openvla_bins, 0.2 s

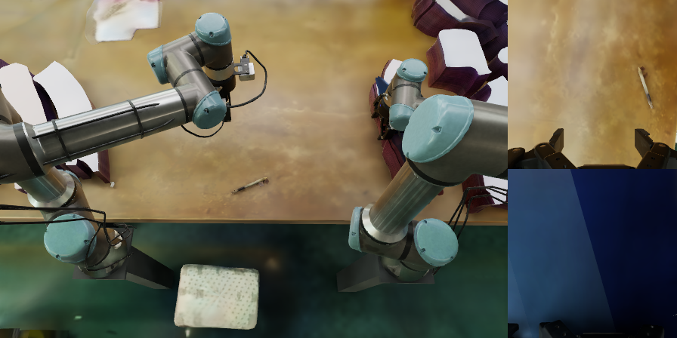R 442 -146 1216, 1 41 91, 9 91 -41, 87. L -84 -183 1020, 1 41 91, 11 91 -41, 88. Camera 1095, -1 -41 -91

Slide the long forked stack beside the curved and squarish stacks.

137 130 127 128 129 130 254 128 128 128 128 128 128 255
